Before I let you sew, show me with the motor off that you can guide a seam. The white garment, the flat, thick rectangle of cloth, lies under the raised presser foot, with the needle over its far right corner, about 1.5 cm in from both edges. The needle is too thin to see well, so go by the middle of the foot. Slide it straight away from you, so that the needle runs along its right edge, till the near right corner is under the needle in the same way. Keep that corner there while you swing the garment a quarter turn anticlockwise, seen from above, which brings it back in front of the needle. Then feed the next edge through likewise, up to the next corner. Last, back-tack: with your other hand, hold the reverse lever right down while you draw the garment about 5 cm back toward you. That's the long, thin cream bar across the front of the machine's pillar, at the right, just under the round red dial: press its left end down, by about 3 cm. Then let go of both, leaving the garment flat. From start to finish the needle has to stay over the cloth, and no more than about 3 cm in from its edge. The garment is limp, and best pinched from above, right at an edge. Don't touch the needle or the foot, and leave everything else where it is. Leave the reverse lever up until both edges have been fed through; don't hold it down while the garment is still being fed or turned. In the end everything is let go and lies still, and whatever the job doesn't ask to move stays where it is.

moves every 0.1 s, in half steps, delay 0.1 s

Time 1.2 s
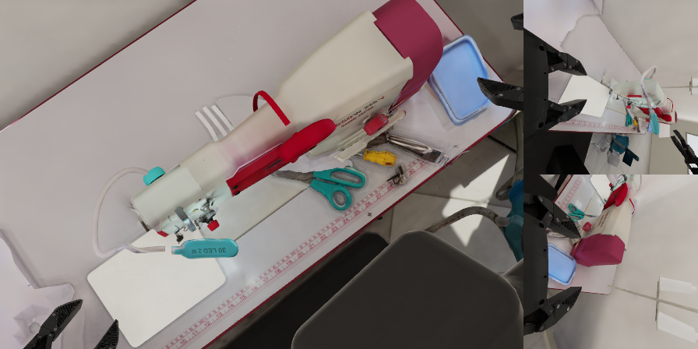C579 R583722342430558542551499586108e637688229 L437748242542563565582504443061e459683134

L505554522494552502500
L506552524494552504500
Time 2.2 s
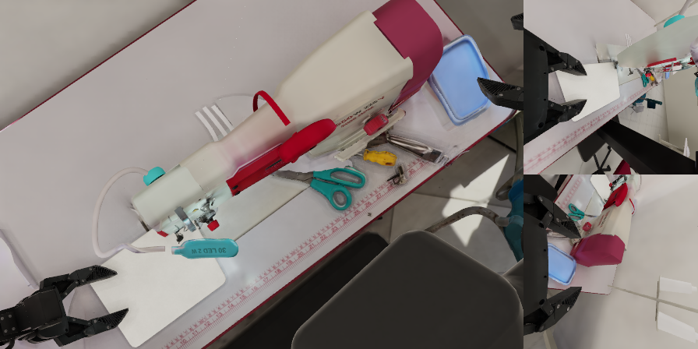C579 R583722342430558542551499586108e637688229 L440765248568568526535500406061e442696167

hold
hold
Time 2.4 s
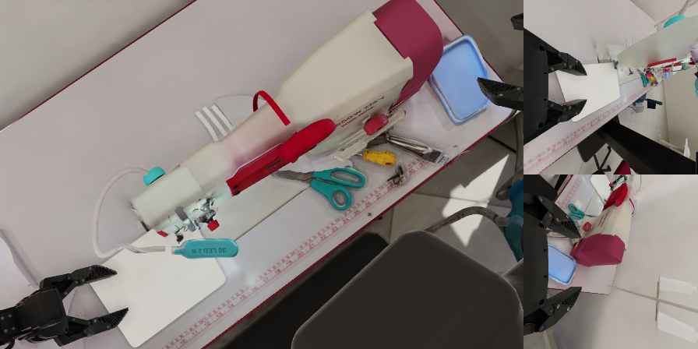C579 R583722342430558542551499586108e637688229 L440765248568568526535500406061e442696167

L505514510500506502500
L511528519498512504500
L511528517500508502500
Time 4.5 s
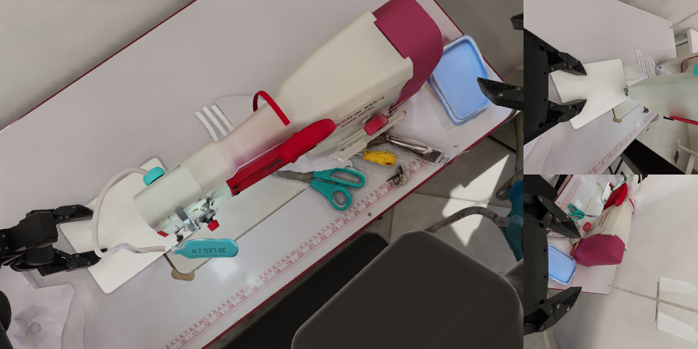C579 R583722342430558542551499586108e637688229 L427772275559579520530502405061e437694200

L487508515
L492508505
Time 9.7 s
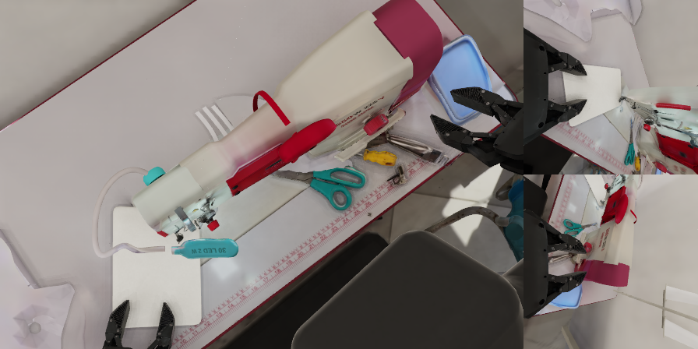C579 R566728316442561555567497574045e633664204 L451771242498562578600502501061e484686126

R394540407492516503500e516470505 L569506480506460498500
R388542411492516503500 L573508485506460496500
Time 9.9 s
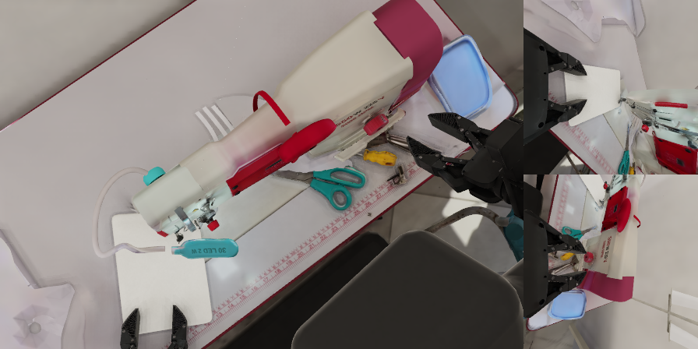C579 R557732308447562558572496569045e634661203 L457771241486560579599503516061e495685125

R389550425490514505500 L572508491506464496500
R388552441492514507500e492600539 L568508496506464498500
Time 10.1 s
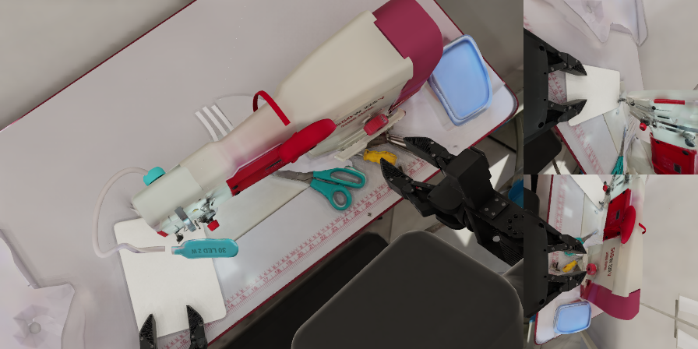C579 R547737301451564560576498565045e634665205 L463771240475557578596502529061e506684126

R418548471496510504500e493596545 L552508497504472498500
R439540488496504502500 L542508499502482498500
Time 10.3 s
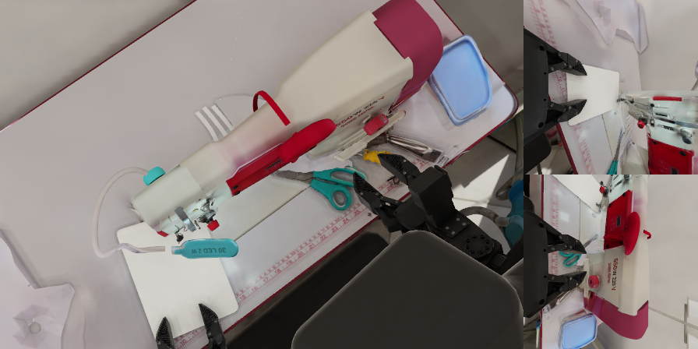C579 R539742297454564561579499561045e632674208 L468771240467556576592501540061e513684128

R474520502 L522508497500492498500e498498498
R488504501e501514510 L514508497e484500493
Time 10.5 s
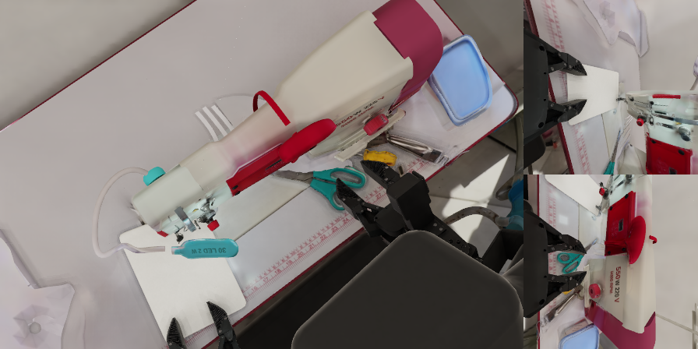C579 R536745297454565561580500560045e631679210 L470771240464555575590500543061e514683128

Re509502511 L504508496
L502506498
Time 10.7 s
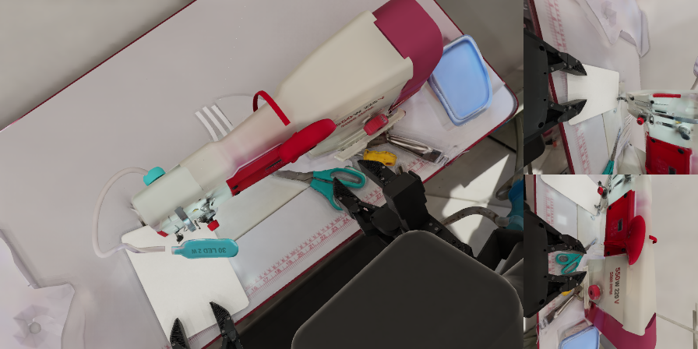C579 R536745298455565562580500559045e631680211 L471771240464555575590500543061e513683127

L502506498
L502506498
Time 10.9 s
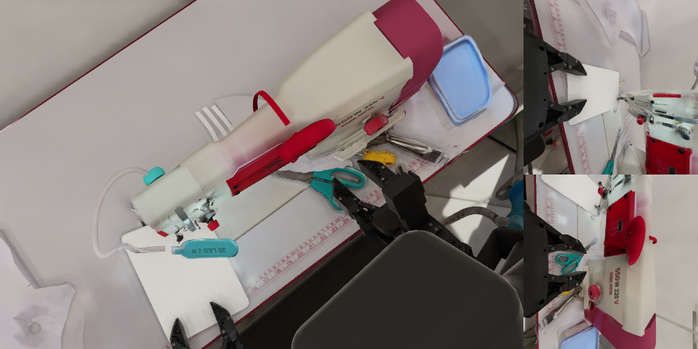C579 R535745297455565561580500560045e631680211 L471771240464555575590500543061e513683127

L502506498
L502504498
L502504498
L502504498
L502504498
L502504498
L502504498
L502504498
L496504494
L492506493
L479506489
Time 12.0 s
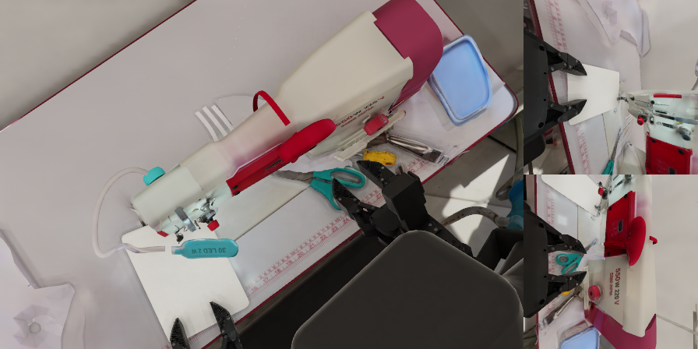C579 R535745297455565561580500560045e631680211 L471772240465555576591499542061e513683127

L471504484e467498490
L471506484e465498488
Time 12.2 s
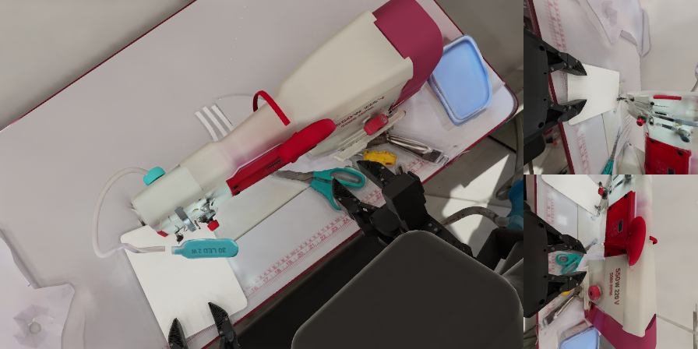C579 R535745297455565561580500560045e631680211 L468771239465555576590499543061e511683127

L477506487
L483506489
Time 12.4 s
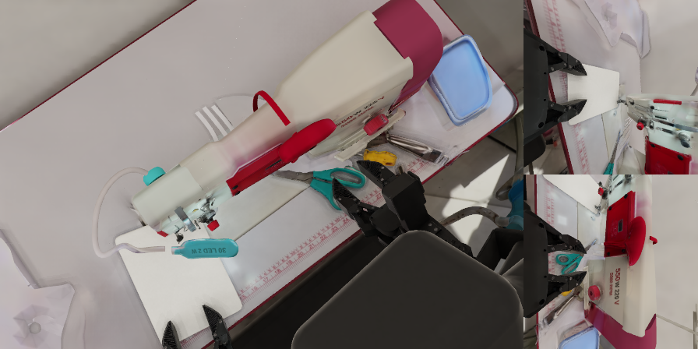C579 R535745297455565561580500560045e631680211 L467771239465555576591499542061e508683126

L489504491
L493504492
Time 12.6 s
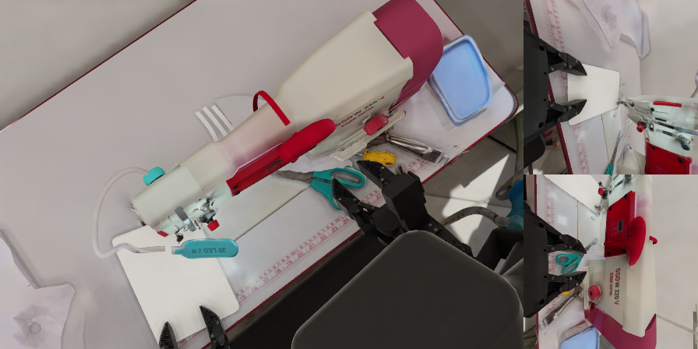C579 R535745297455565561580500560045e631680211 L466771239465555576591499542061e508683126

L496506494
L496506494
L496504494
L496504494
L496504494
L496504494
L496504494
L496504494
L496504494
L496504494
L504504496498492500500
L514504497500486500500
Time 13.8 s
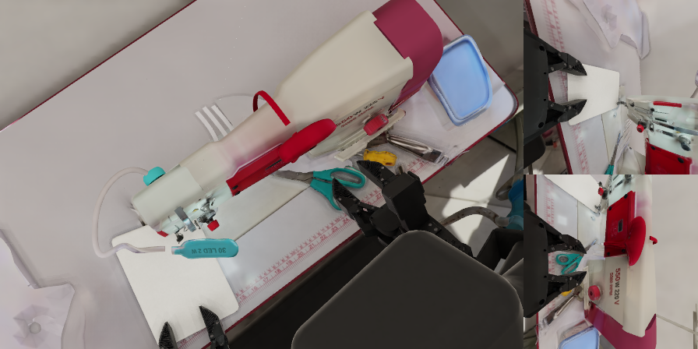C579 R535745297455565561580500560045e631680211 L466771238463555575590500544061e509683126

Re524504533 L524504496500482500500
Re531506542 L530506496500480500500
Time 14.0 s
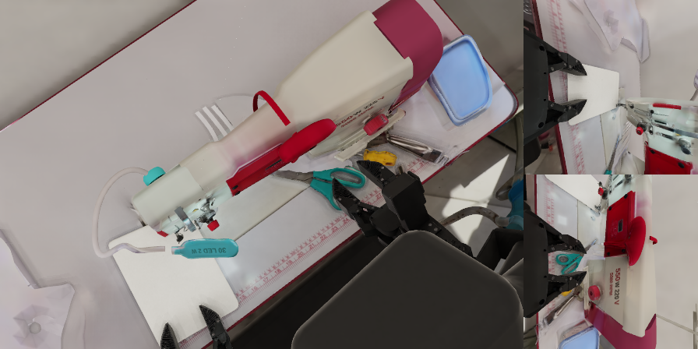C579 R536745297455565561581500559045e633680213 L467771239458555573587500550061e513683127

L526506496500484498500e504504504
L522506497500490498500e484504497
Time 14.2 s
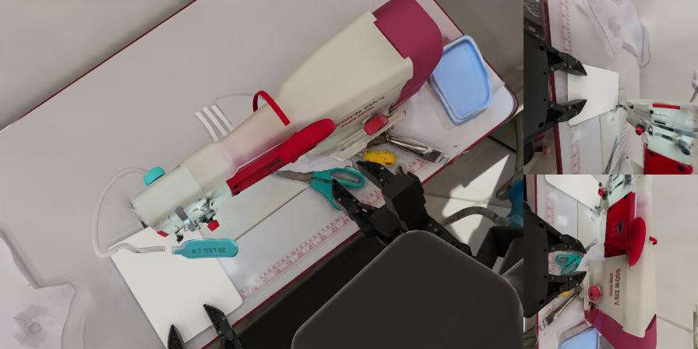C579 R535745297454564561580500560045e634681215 L469771238453554569583500556061e514684128

R500502506e520508535 L507506510
R499502508e523512545 L495506520500500502500
